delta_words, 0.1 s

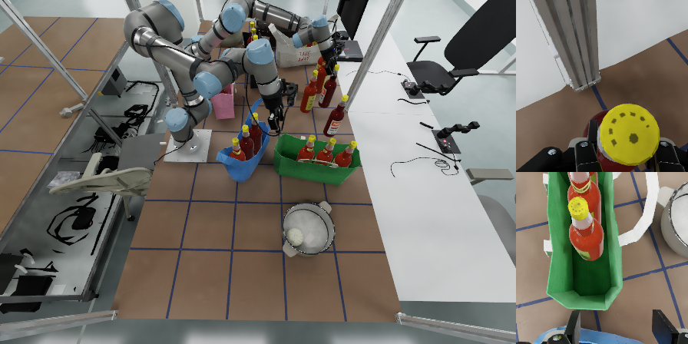R 97 635 595, 29 95 -8, -26 0 -97, 66. L 471 780 1138, 48 84 -27, -48 0 -88, 37. Camera 1007, 1 86 50, 100 -1 0

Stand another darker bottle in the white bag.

R right 0 tipaway 0 open 1 L left 26 up 68 away 18 tipright 1 close 37
